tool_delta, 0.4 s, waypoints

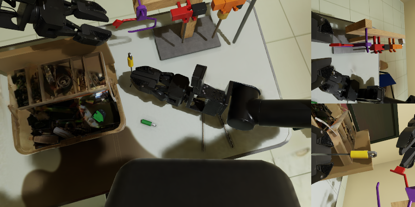R -61 685 253, -93 4 36, 36 23 90, 3. L -126 526 325, 74 64 20, 22 5 -97, 29. Camera 780, 0 97 23, 100 0 0

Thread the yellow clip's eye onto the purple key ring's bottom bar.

R504506508495501504497 L501484497501496497501
